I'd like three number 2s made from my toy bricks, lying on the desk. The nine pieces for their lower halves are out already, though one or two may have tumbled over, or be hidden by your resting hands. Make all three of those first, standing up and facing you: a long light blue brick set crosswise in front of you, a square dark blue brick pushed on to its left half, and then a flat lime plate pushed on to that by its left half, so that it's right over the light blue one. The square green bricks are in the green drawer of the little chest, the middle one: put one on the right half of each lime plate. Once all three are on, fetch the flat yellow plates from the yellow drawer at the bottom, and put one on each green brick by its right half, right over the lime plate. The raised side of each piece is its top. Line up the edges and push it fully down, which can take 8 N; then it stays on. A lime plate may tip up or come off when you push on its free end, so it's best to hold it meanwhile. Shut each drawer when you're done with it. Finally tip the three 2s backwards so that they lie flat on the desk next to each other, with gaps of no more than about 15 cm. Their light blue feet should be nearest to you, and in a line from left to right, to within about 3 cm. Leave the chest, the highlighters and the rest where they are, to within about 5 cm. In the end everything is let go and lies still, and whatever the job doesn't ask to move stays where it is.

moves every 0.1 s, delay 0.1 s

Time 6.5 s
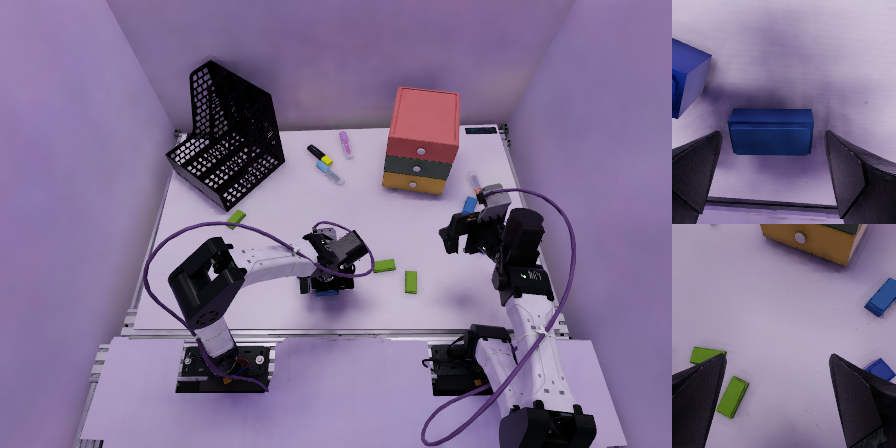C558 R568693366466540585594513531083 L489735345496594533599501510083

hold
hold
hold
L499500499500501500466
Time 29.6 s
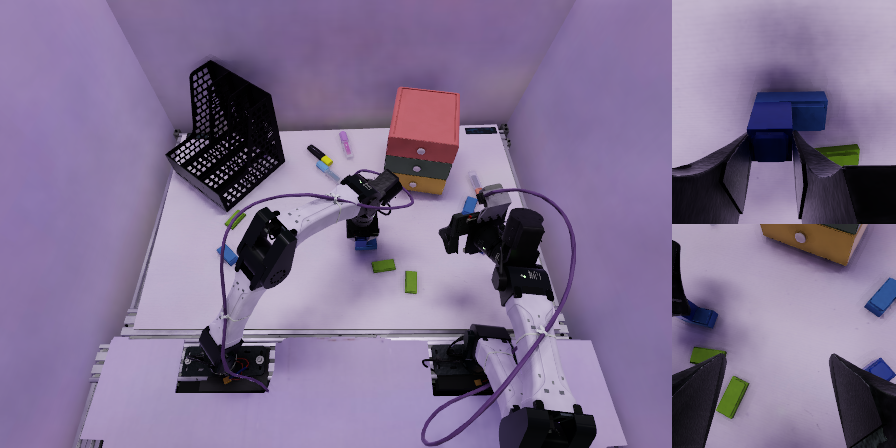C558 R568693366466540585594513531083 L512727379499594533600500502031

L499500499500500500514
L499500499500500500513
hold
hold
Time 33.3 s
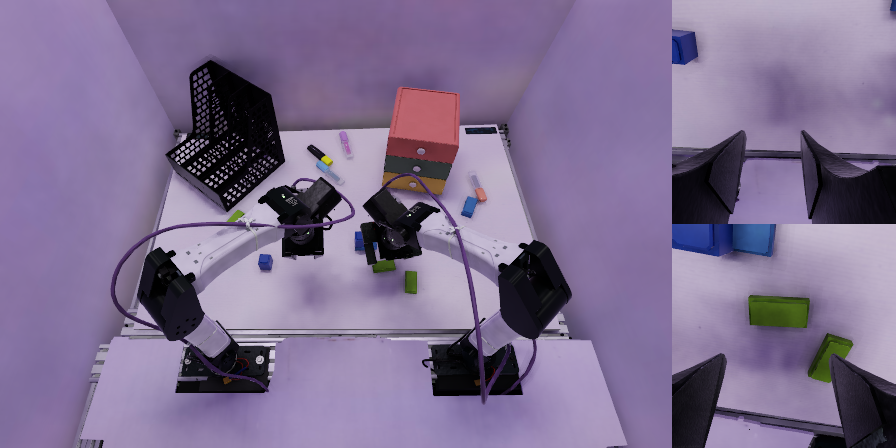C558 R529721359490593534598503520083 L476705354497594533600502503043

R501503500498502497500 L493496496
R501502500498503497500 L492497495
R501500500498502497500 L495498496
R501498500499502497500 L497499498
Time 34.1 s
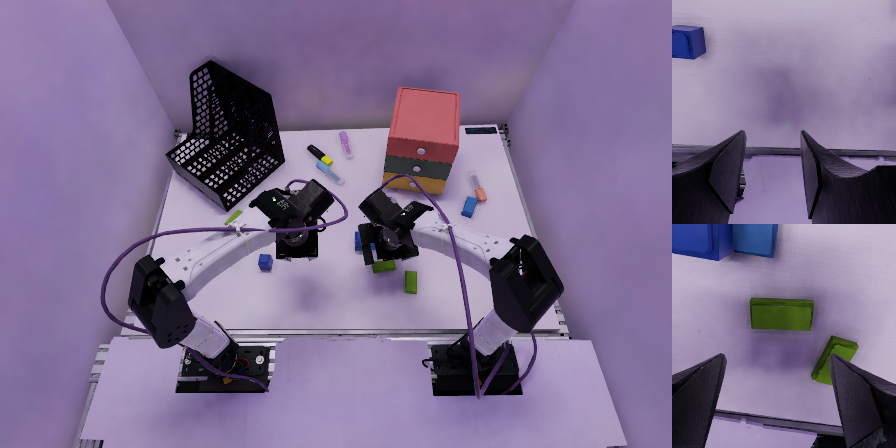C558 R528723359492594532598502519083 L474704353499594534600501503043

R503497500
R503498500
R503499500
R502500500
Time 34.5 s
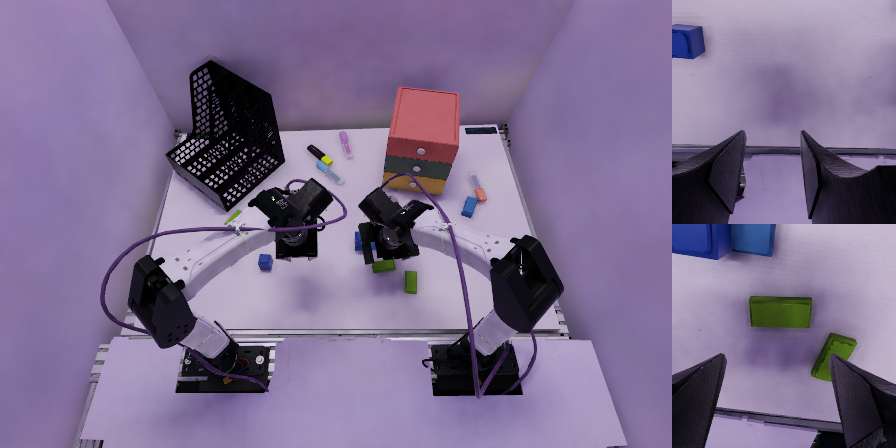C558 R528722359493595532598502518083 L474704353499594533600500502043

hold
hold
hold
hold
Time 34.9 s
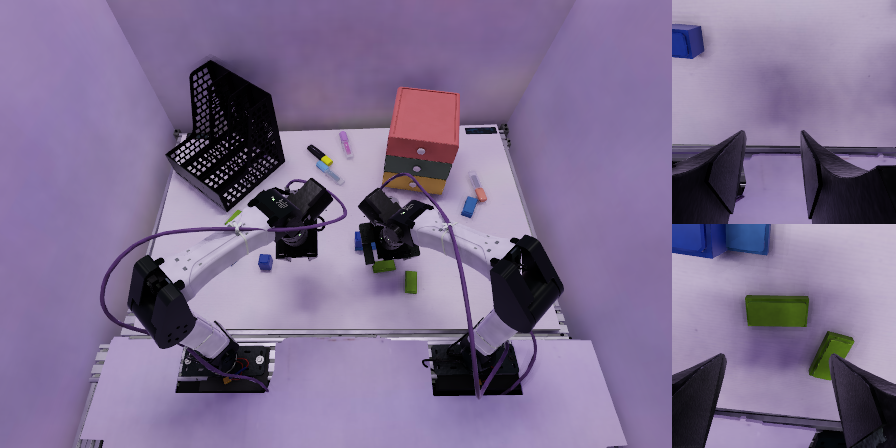C558 R529722359494595532598500517083 L474704353500594533600500502043

R499511504500501500500
R499519507
R499520508
R500522507
R501523503
R503522501
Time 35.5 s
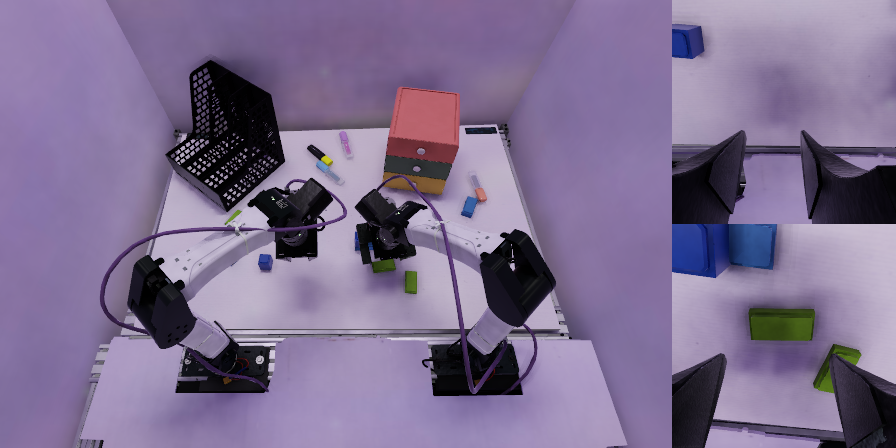C558 R527726361494595532599500517083 L474704353500594533600500502043

R504522501
R504519502
R504518502
R505515501
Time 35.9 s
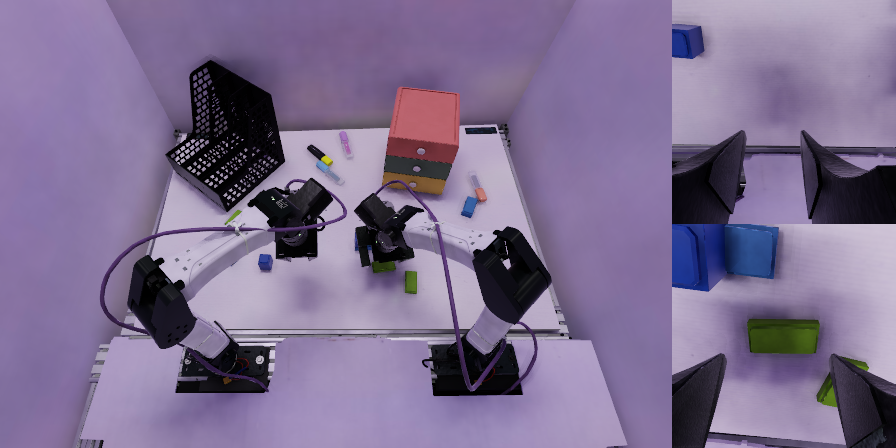C558 R527730361494595532599501517083 L474704353500594533600500502043

R506514500
R506515500
R507516500
R507516499
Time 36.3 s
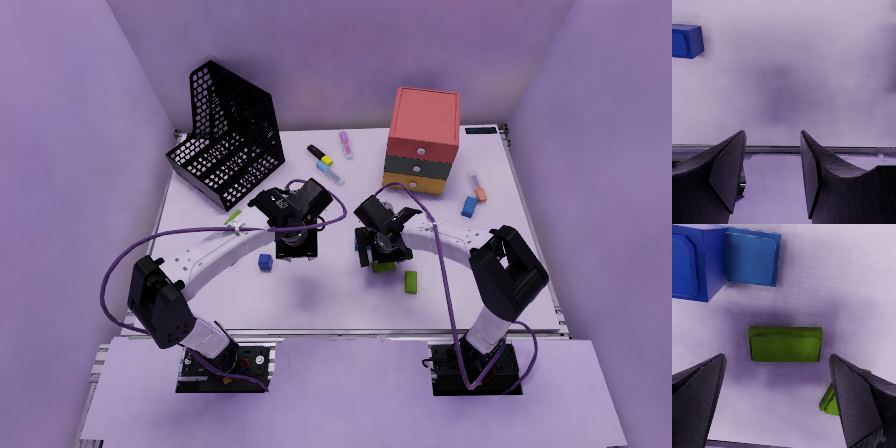C558 R526732362493594533599501517083 L474704353500594533600500502043

R507513499
R507510499
R507509499
R507509498
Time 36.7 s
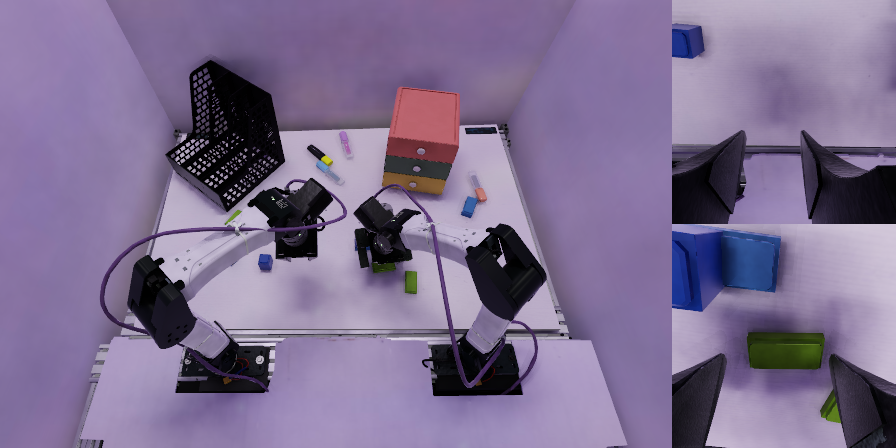C558 R526734362493594533599501517083 L474704353500594533600500502043

R508509497
R507507497
R503504499
hold
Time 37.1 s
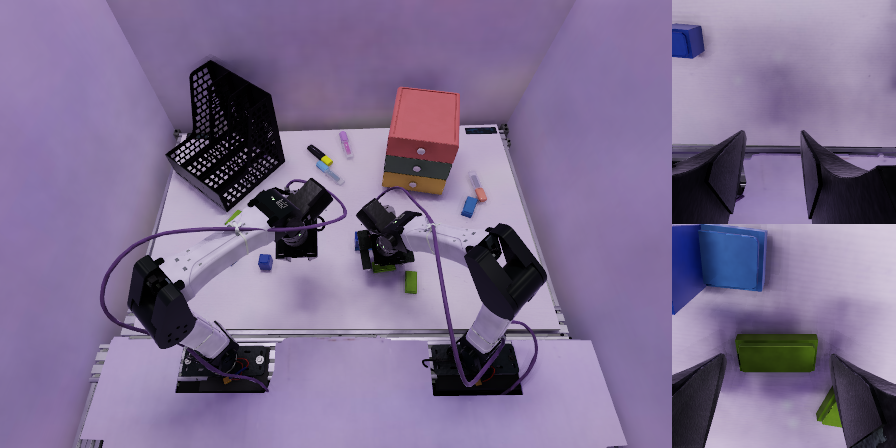C558 R528736361495595532599500516083 L474704353500594533600500502043

hold
hold
hold
hold
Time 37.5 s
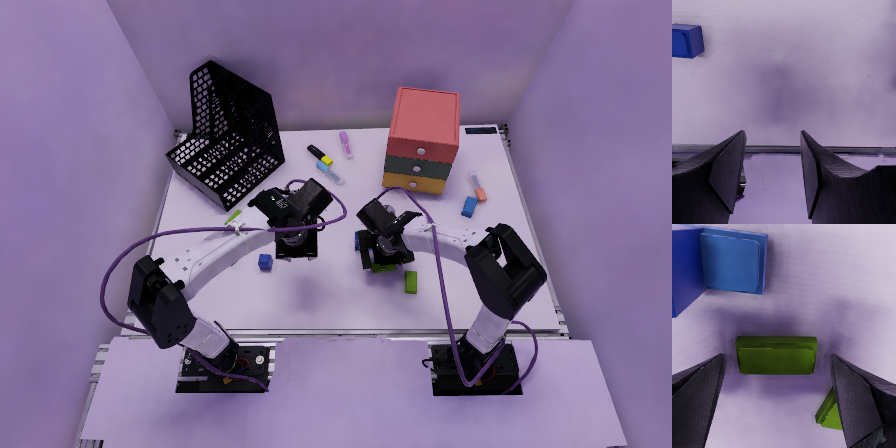C558 R528736362494594532599500517083 L474704353500594533600500502043

hold
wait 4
R500500499499501500465
R500500499500501500465
R500499499500501500474
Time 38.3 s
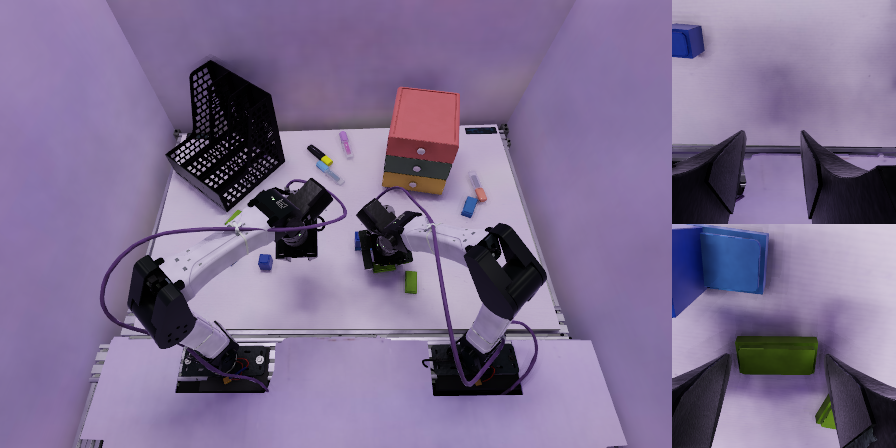C558 R528736362494595532599500517068 L474704353500594533600500502043

R500499499500501500488
R500499499500501500488
R500499499500501500488
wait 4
R501487497
R501474495
R496458505501503500490
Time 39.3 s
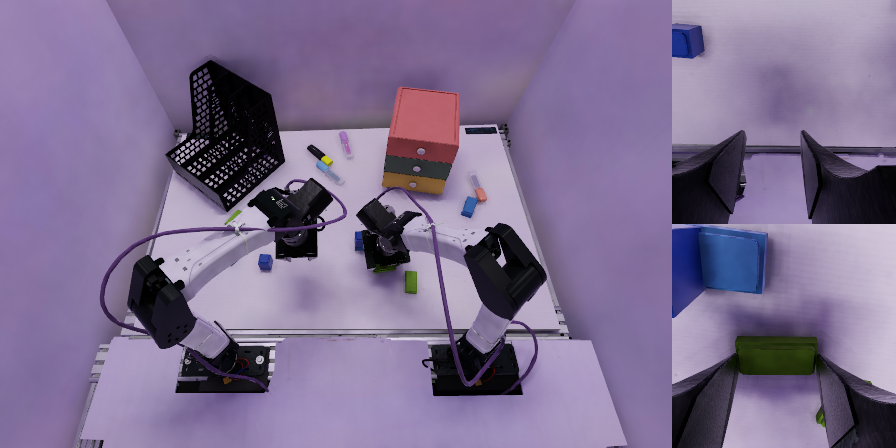C558 R528736361495595531599500516061 L474704353500594533600500502043

R487443519503505502490
R478437536506506504490
R477444540505507503490
R483461536502507500490
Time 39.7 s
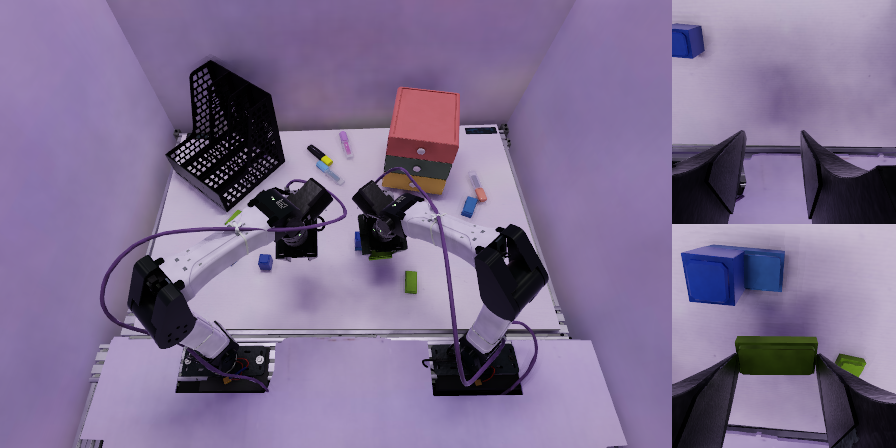C558 R523721367492594534599504512061 L474704353500594533600500502043

R489474533499507497490
R496487525499506497490
R499494519501505497490
R501500512501504498490
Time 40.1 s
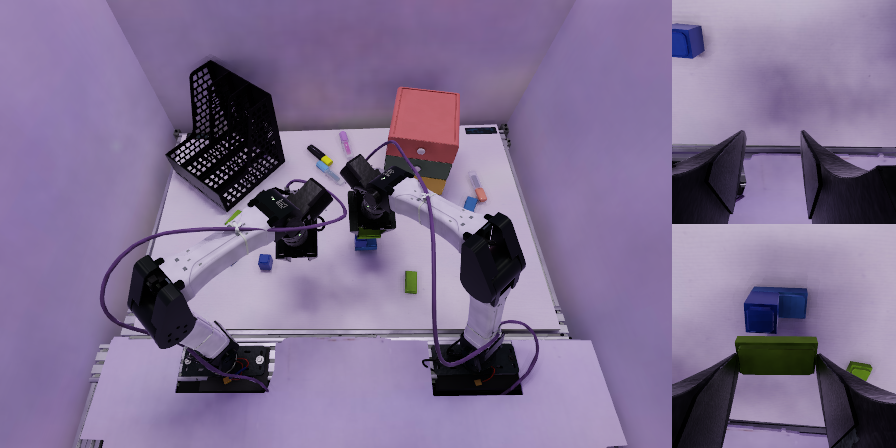C558 R517713376494594534600504507061 L474704353500594533600500502043

R501500511502503498490
R500501512503502499490
R500501512504501500490
R500502511504501500490
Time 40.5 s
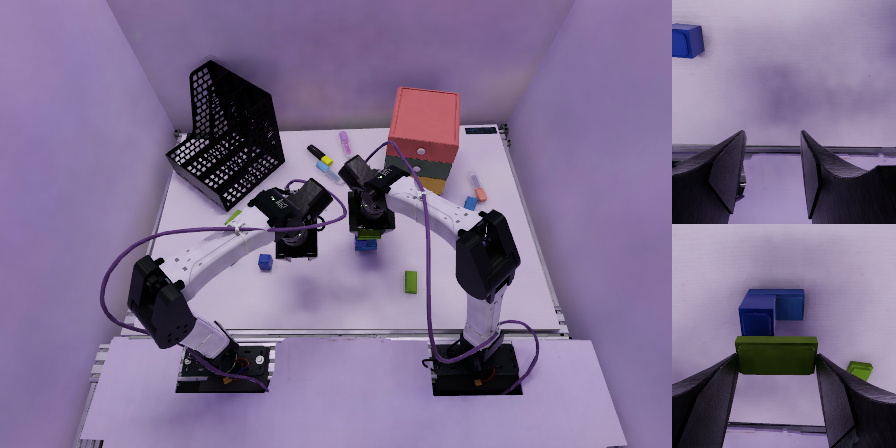C558 R517715376496595532600502505061 L474704353500594533600500502043

R500504511504501501490
R500504511504501500490
R501504510503501500490
R501502509503501500490
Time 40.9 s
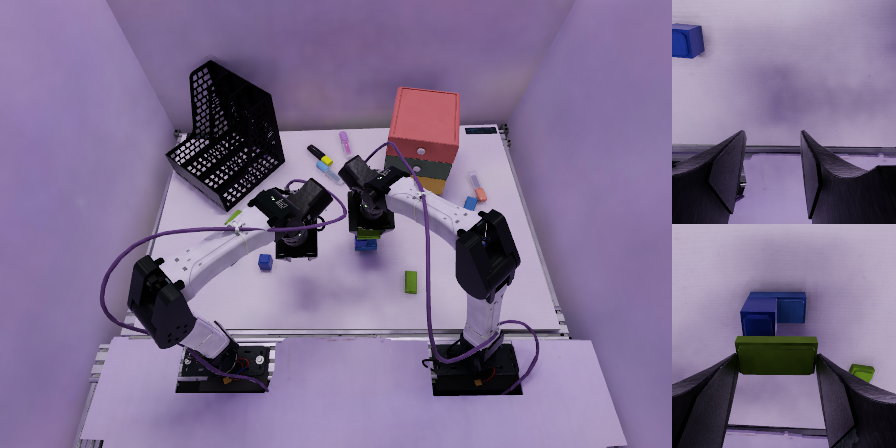C558 R517716376496594533600503505061 L474704353500594533600500502043

R501502509503501500490
R501502509503501500490
R502502509503501500490
R502502508
R502502505
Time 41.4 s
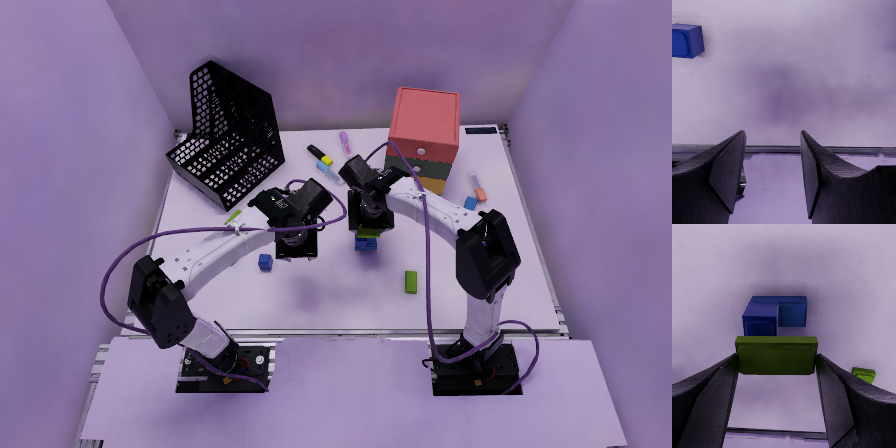C558 R517716378495594535600504504061 L474704353500594533600500502043

R501501503
hold
hold
hold
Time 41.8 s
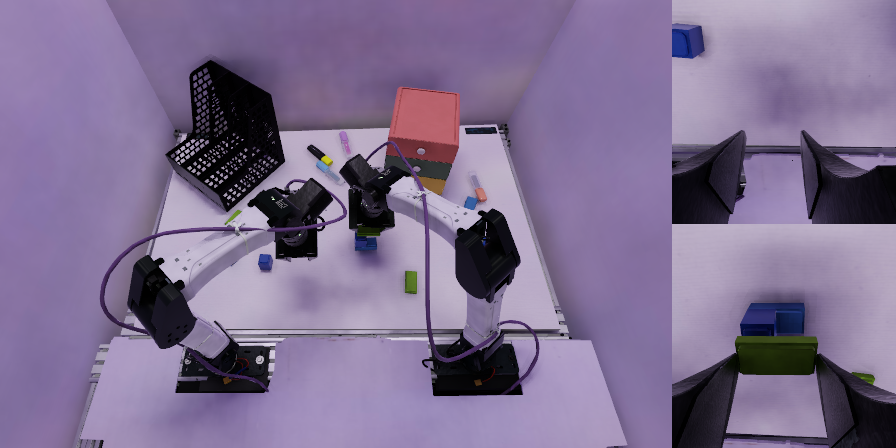C558 R517716379496593536600503503061 L474704353500594533600500502043

hold
R498502498499499499490
R496505497
R496504497
R496505497499498499490
R495504498
R495505498
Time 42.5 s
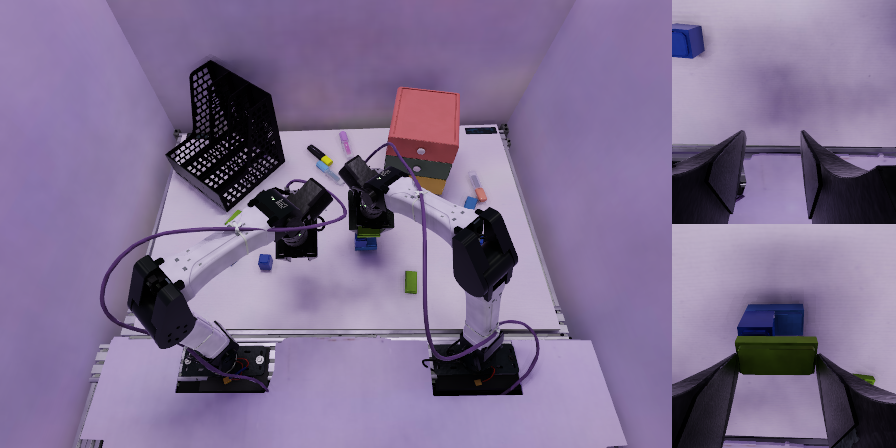C558 R517718379497594535600502503061 L474704353500594533600500502043

R494507498499498499490
R496505498
R496503498
R496500498
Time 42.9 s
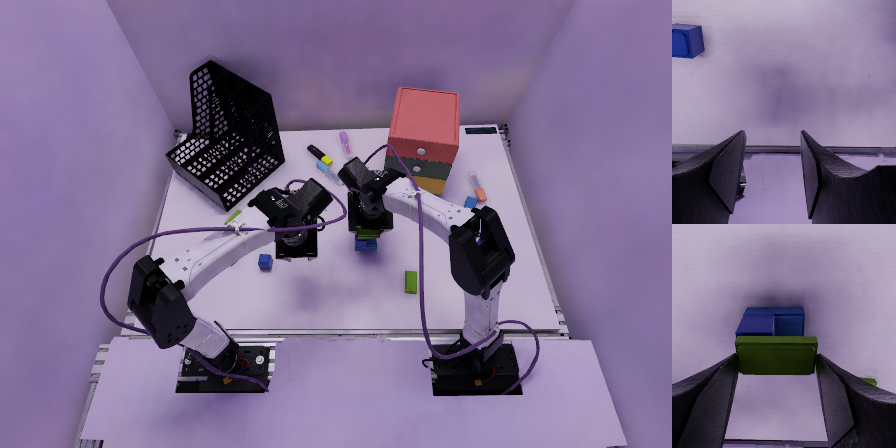C558 R517720379498594534600501503061 L474704353500594533600500502043

R496498498
R496498498
R496498498
R496498498
R497498499
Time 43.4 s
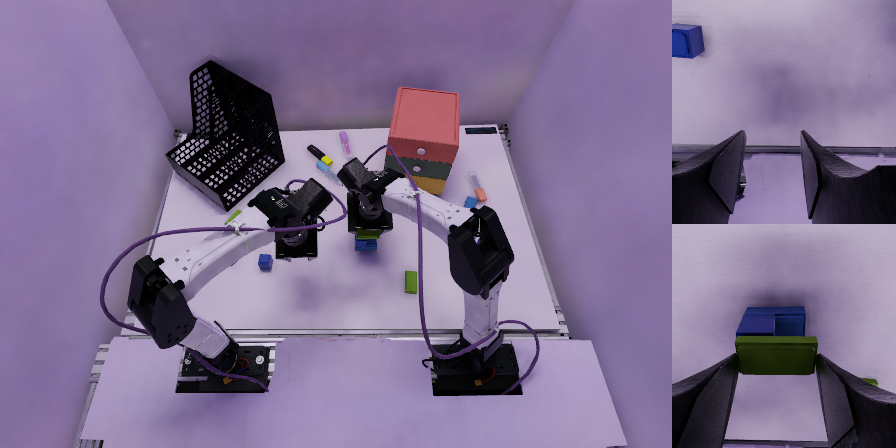C558 R517720379498594534600501503061 L474704353500594533600500502043

R498498500
R499498501
R500498501
R500498501
R500498501
R500498501
R500498501
R500498501
R499498501
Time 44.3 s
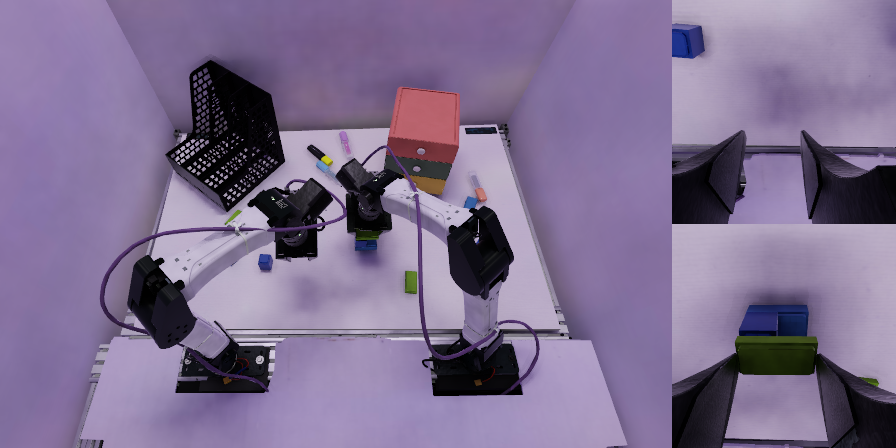C558 R516720378498594534600501505061 L474704353500594533600500502043

R499498501
R499498500
R499498501
R499498501
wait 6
R501502499
R501505499
R501507499499500499490
R501509498
R501509498
R501509499
R502509499
R502509498
R507516494495500496490
R512522490493500493490
R522531483489500488490
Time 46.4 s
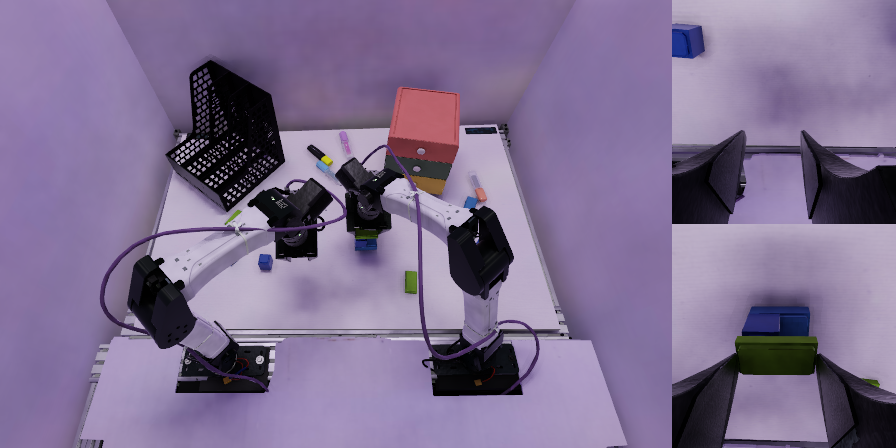C558 R516720379498594534600501505061 L474704353500594533600500502043

R530535476486499484490
R529532476487499485490
R526530476487499486490
R524529477488499487490
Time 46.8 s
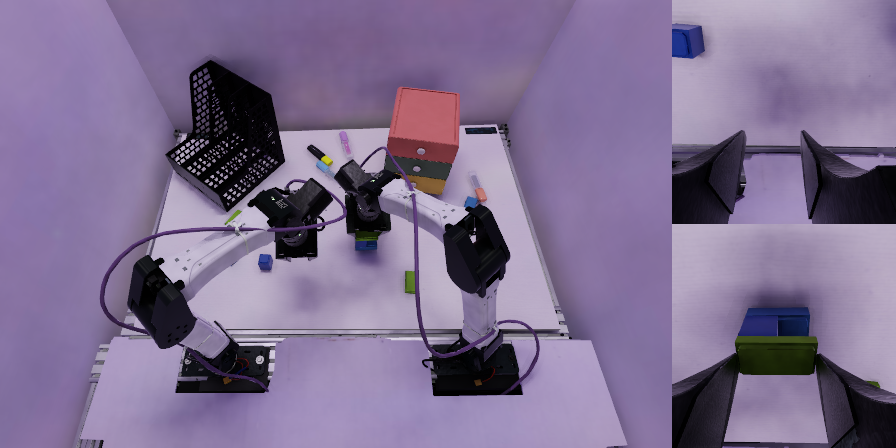C558 R516722379499595533600500505061 L474704353500594533600500502043

R519529478489499489490
R514528479489499491490
R506513489495499496490
R499497500501500501490
R500498499
R501498499
R501498499
hold
hold
R501499499
R501499499
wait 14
R499499500500500500514 L489503503500505500539
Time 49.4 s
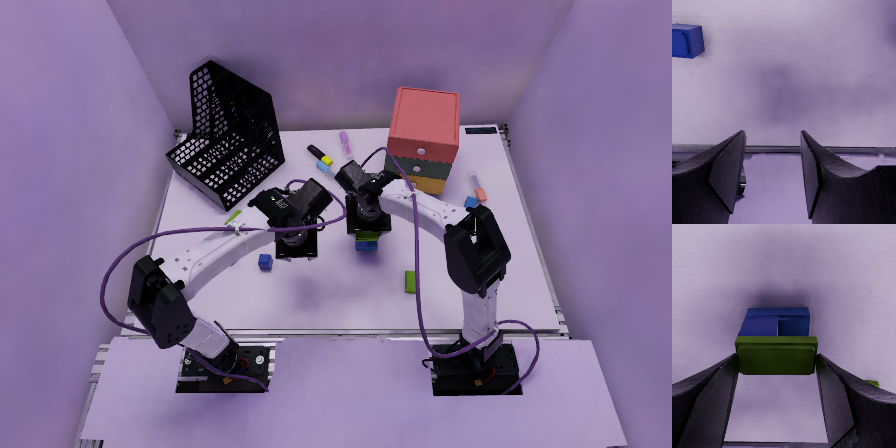C558 R517722378499595532600500505061 L474704353500594533600500502043

R499499500500500500514 L477506506500510500539
R499499500500500501512 L465510510500516500529
L463509512501521498500
L472507512501523497500
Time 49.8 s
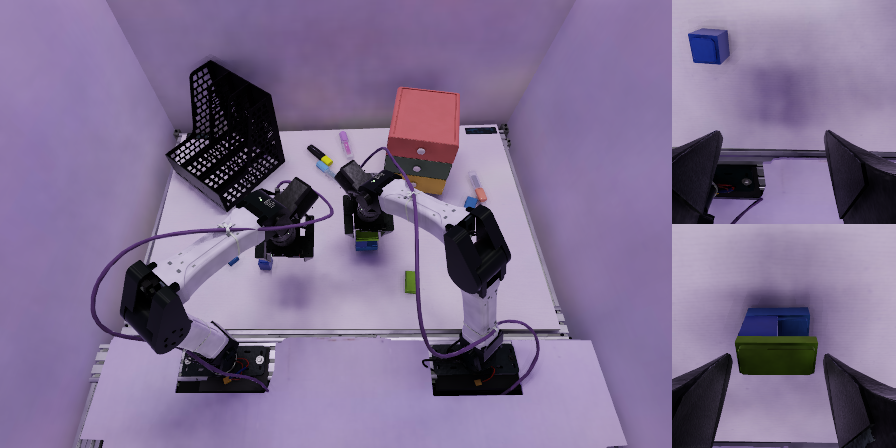C558 R517722378499595533600500505074 L464706354498595531600503499082

R499496500 L475508513501525496500
R499494500 L475510514501527496500
R499492500 L476511514501526496500
R499487500 L473510514502527495500
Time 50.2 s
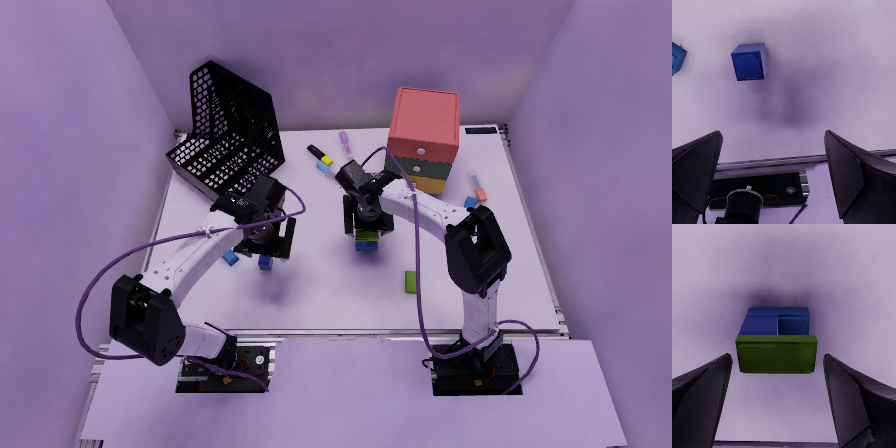C558 R517722378499595533600500505074 L451710357502595530599503483082

R499483500 L474509516503528495500
R497480502 L476508516503527494500
R497474501 L475509516503528495500
R497470500 L475510517503529495500
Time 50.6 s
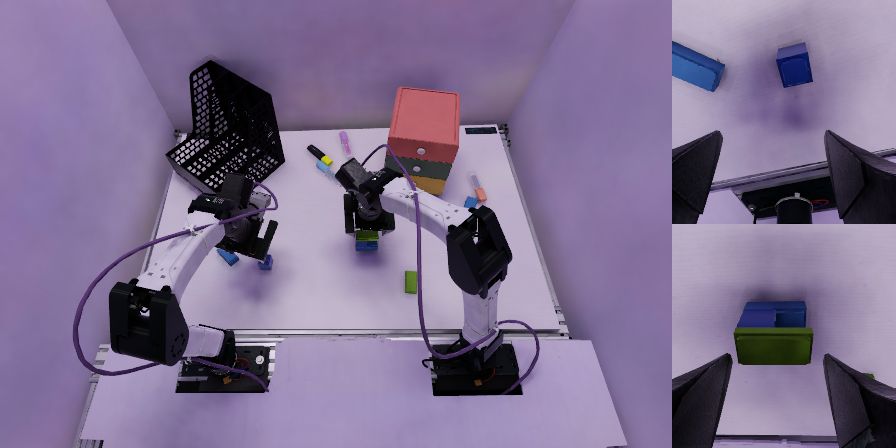C558 R517719378499595532600499505074 L439713360508596528594502467082

R498470499 L477511516502527495500
R502471487500498501500 L476514516501527495500
R504474477 L479515515501526495500
R505479473 L484513515502524495500
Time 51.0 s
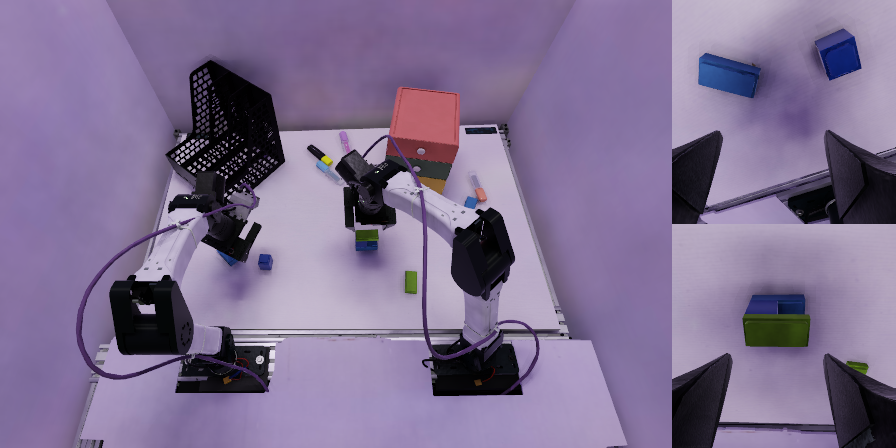C558 R517712377498594533600500505074 L427716363513596525587501451082

R505485471499498499500 L488509515503521495500
R506495474497499498500 L493507516504519495500
R507501478497500497500 L495505516504516494500
R507502482497501497500 L496503516504514494500
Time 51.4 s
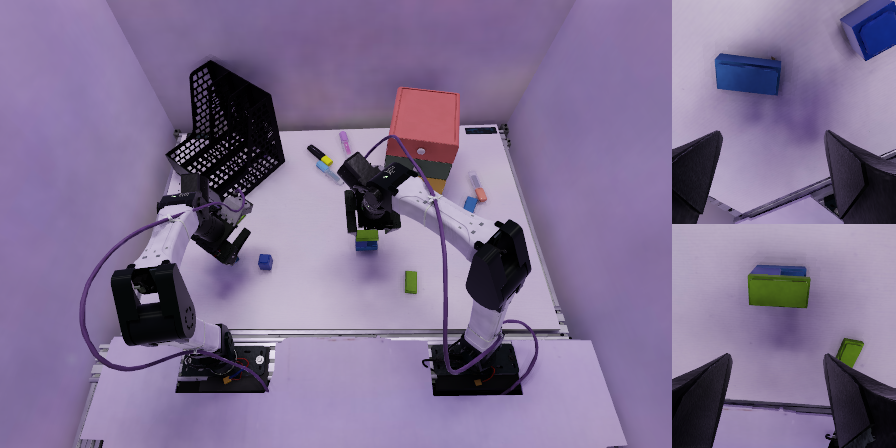C558 R517705370495594535600502509074 L420719364517596521579500439082

R505501488498502498500 L500500515504511494500
R504500490 L503499516504509494500
R504500491 L506499516504508495500
R505501490 L506501515504507494500
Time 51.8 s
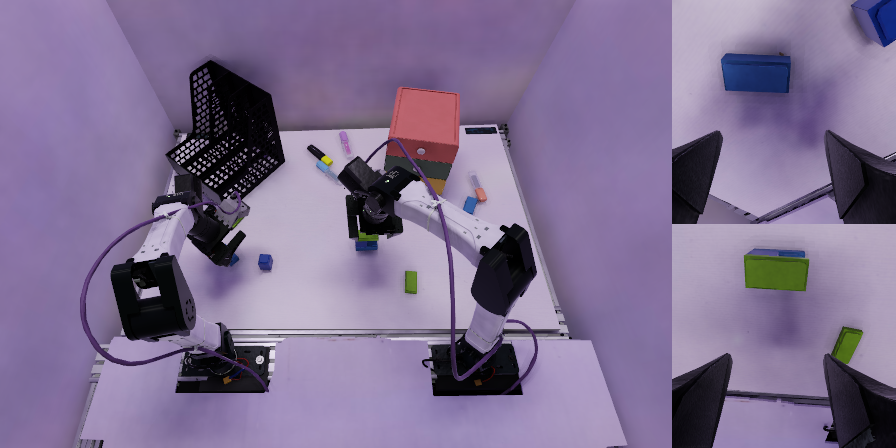C558 R518704366495594534600502509074 L417721364519596520574499433082

R505501489499501498500 L505502514504506494500
R505500489 L504502514504506494500
R504501492 L505502514504505495500
R504502495 L507501513503504495500
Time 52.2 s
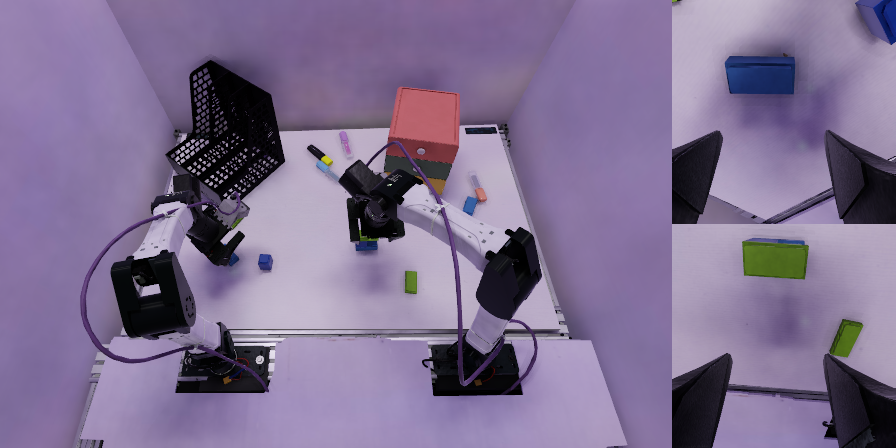C558 R519703363495594534599502510074 L416722365520596520572499431082

R503504498499502498500 L508500512503504494500
R503505498498502498500 L508500511503503494500
R503505498498502498500 L508500511503503494500
R503504498499502498500 L508499511503503494500
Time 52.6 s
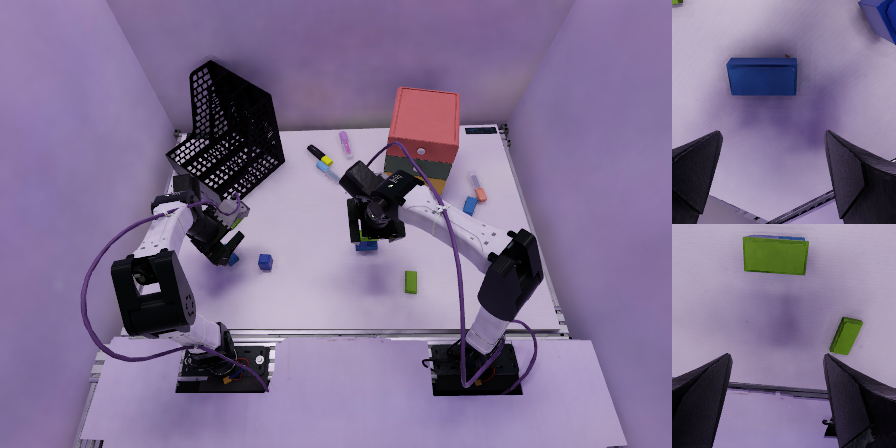C558 R519702363495594534599502510074 L416722366520596520572499430082

R503504499 L507499510503503495500
R502504499 L505498508503502496500
R501503500 L503497506502501498500
R500502500 L501498503
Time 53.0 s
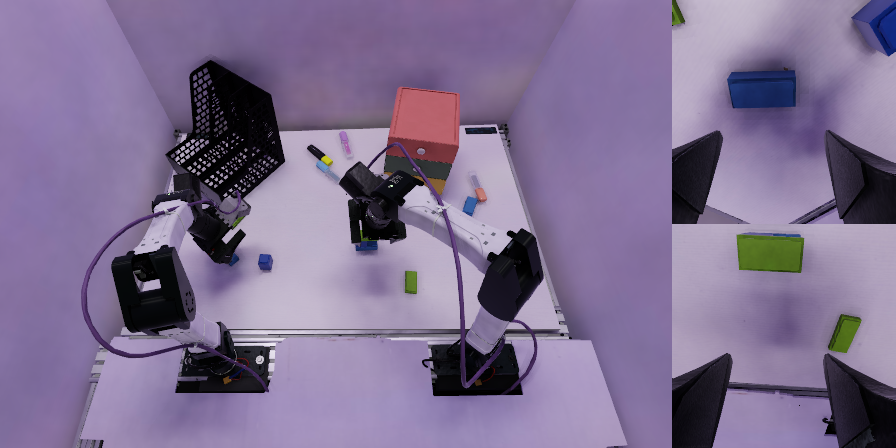C558 R520703362496594533600501508074 L418722368525595521570498428082

hold
R500502500
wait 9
L498510504
L498518508500498500500
L497519508
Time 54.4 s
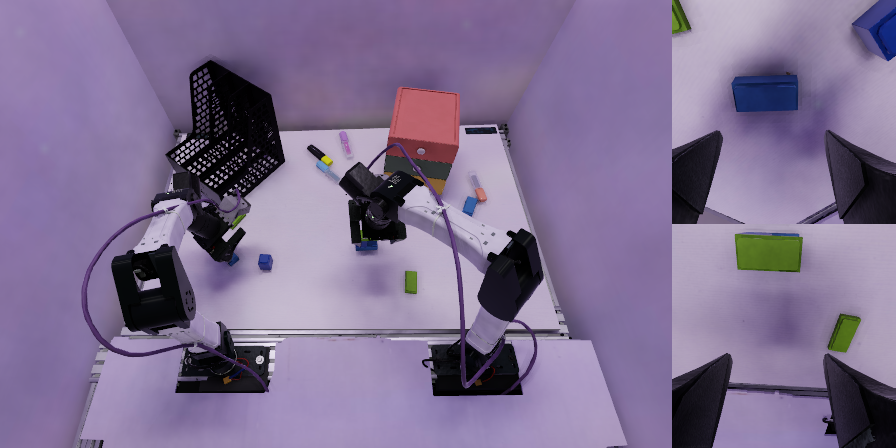C558 R520703362497594533600500508074 L418723369526594521570497428082

L498520507
L500520503
L501518501
L501518500
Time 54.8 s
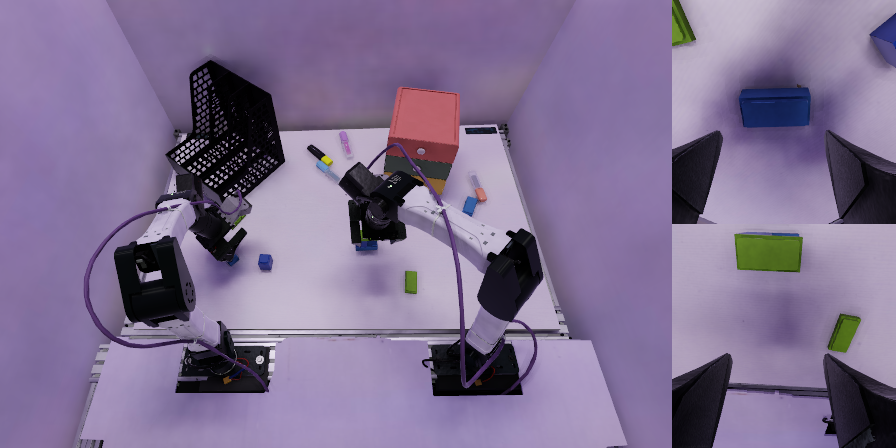C558 R520703362497594533600500508074 L418727371526594522570498428082

L502516500
L502515499
L502516498
L502513498
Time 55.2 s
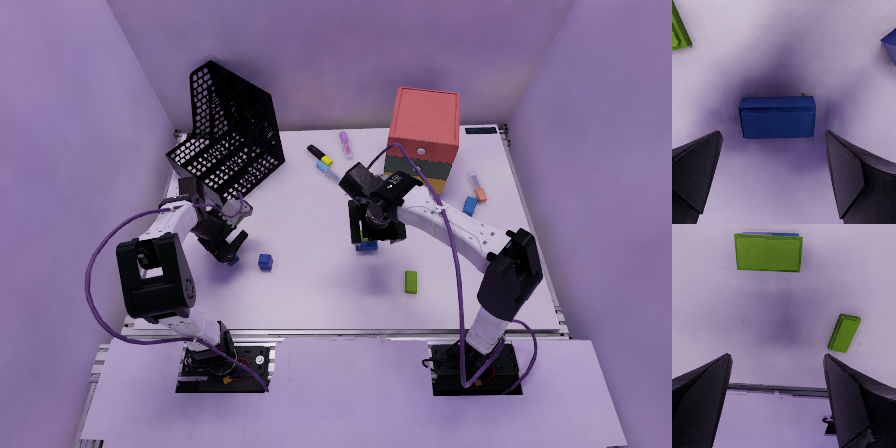C558 R520703362497594533600500508074 L418731372525594523570498429082

L502513498
L503513498
L503513497
L503511496
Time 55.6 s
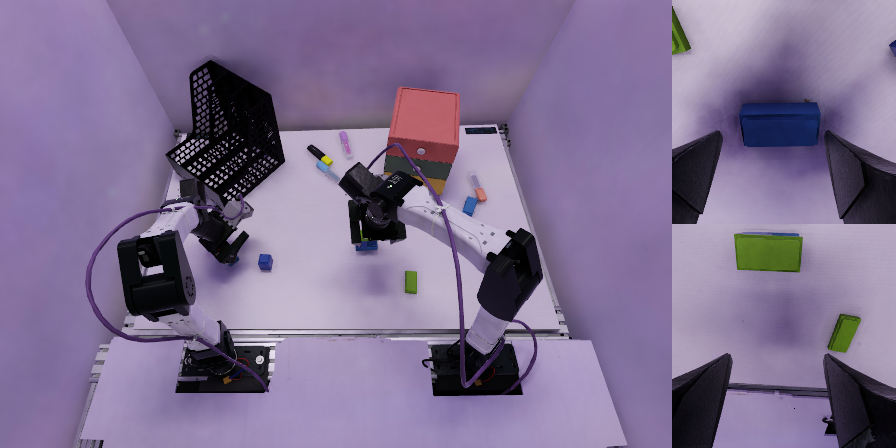C558 R520703362497594533600500508074 L417733373525594523570499429082

L503508496
L502506496
L503506495
L502505495
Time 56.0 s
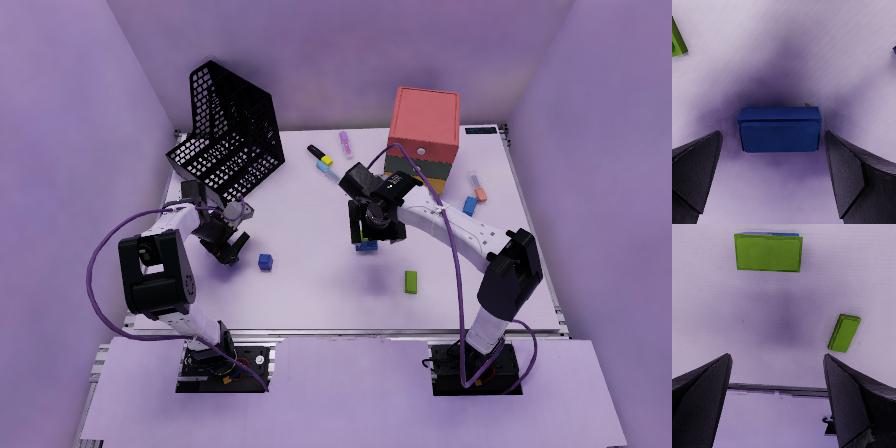C558 R520703362497594533600500508074 L418734372525594523571498429082

L501503497
hold
hold
hold
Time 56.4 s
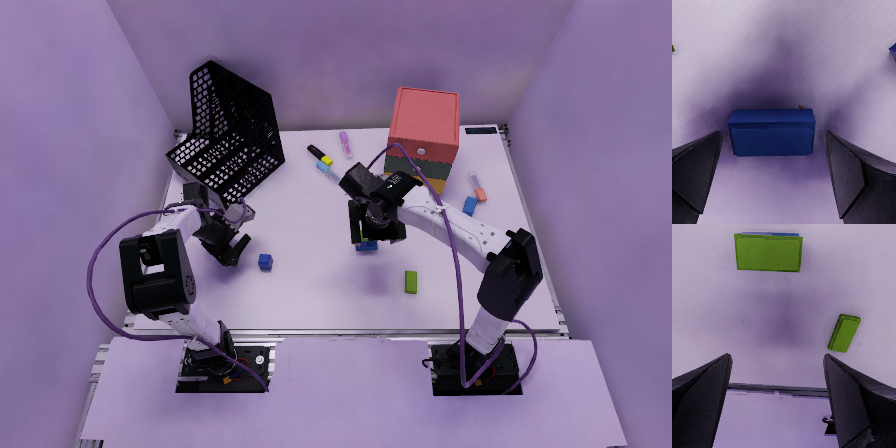C558 R520703362497594533600500508074 L418735372525594522571498430082

hold
hold
L500500500500500501466
L500500500500500500466
L500500499500500500475
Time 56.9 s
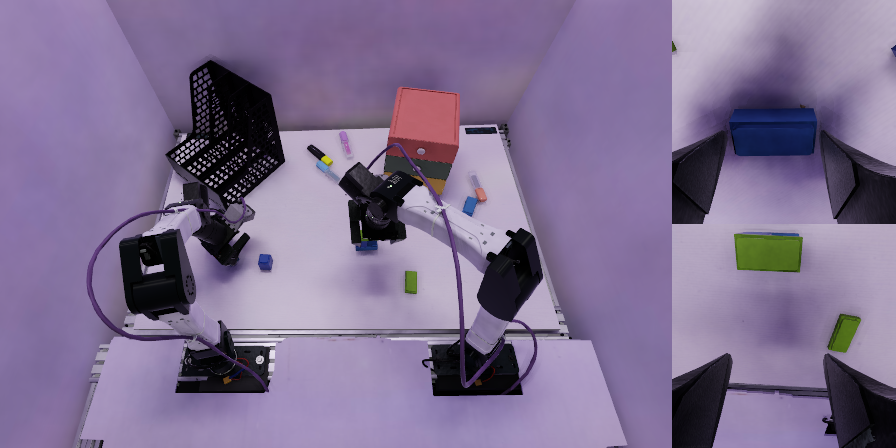C558 R520703362497594533600500508074 L418735372525594523571498430068

L500500500500500500488
L500500500500500500488
L500500500500500500488
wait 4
L499486498500499500490
L497473497500498500490
L508455491500492500490
L519438489501486500490
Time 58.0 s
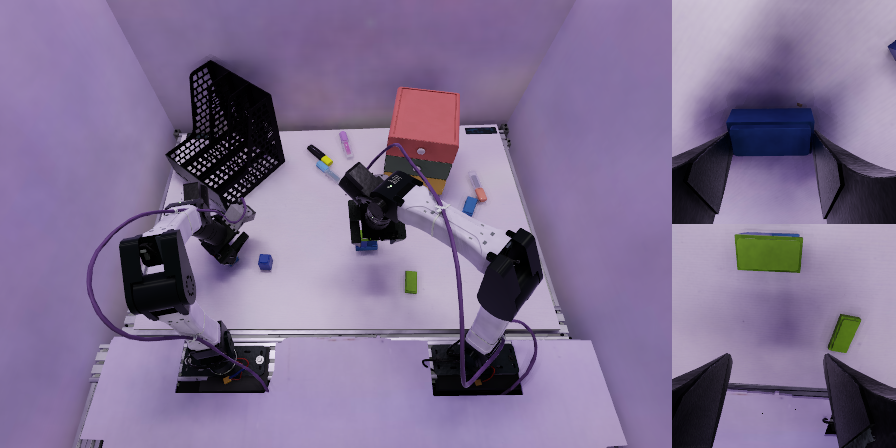C558 R520703362497594533600500508074 L418734370525595521572497430062

L535433485503480501490
L548439479502478500490
L548459474499477499490
L543476474497476499490
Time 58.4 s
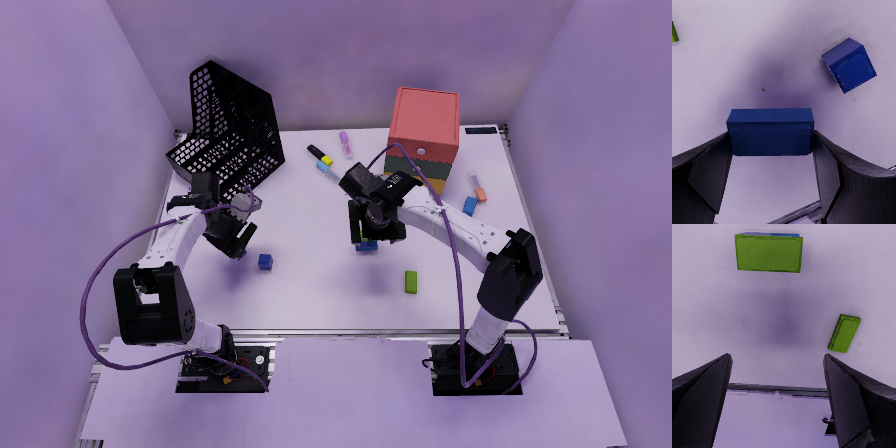C558 R520703362497594533600500508074 L430718366521594527579500439062

L537485478498476500490
L524490485499481500490
L524493484500481501490
L525496483500481501490
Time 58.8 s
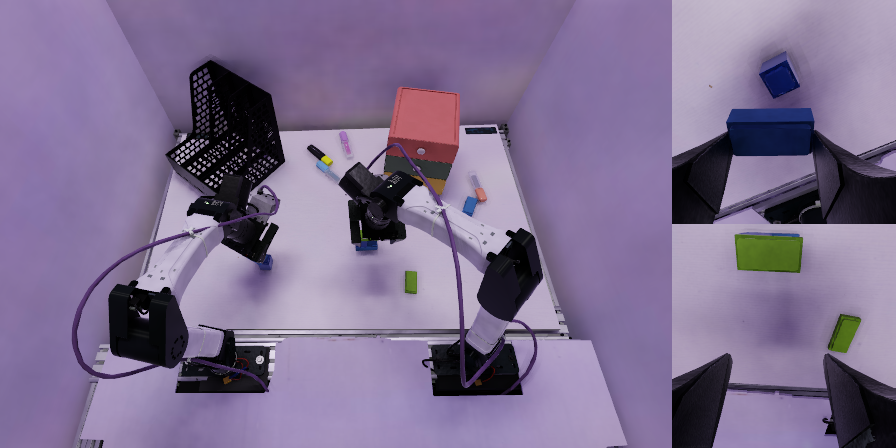C558 R520703362497594533600500508074 L443714360518594529587498451062

L532497480500480501490
L525497484500485500490
L523498486501482500490
L523501486501481501490
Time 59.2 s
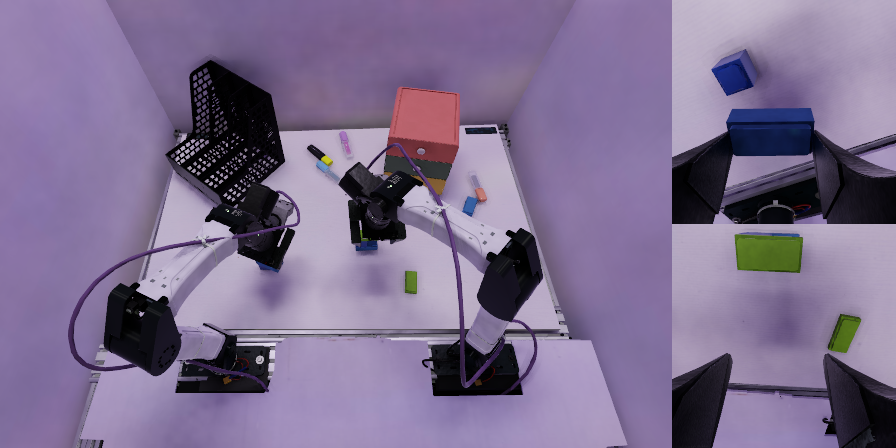C558 R520703362497594533600500508074 L454714355514595529592498461062

L531503483502480502490
L524501487502485501490
L520510490501482501490
L519518493501481502490
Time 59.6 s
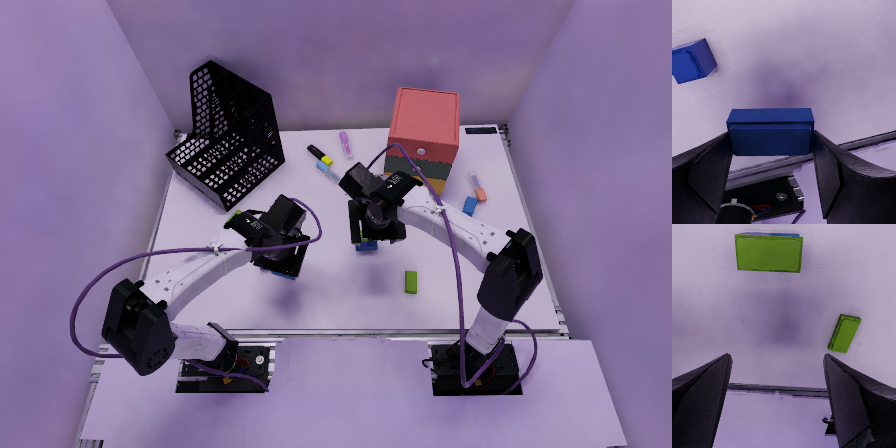C558 R520703362497594533600500508074 L464714349512594531596498471062

L522524492501481503490
L526529492502483502490
L521527498504482500490
L517524502505483500490
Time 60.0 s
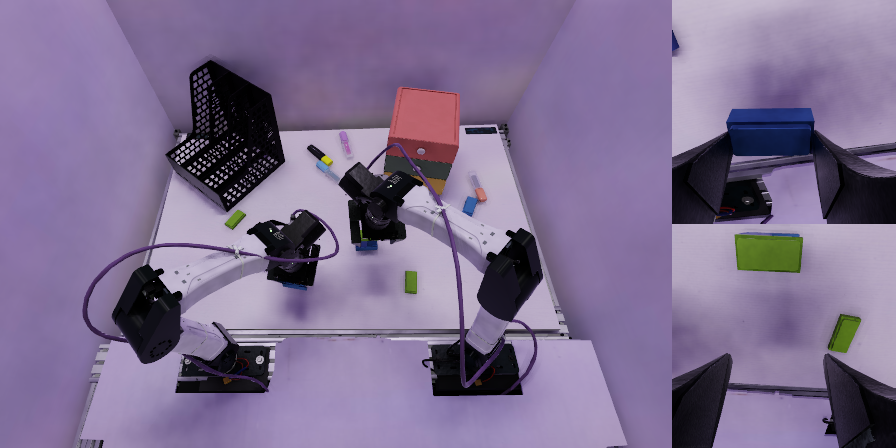C558 R520703362497594533600500508074 L471722344505596529599500484062

L511515506505487499490
L508513508505489499490
L504513508505491500490
L502515507504493501490
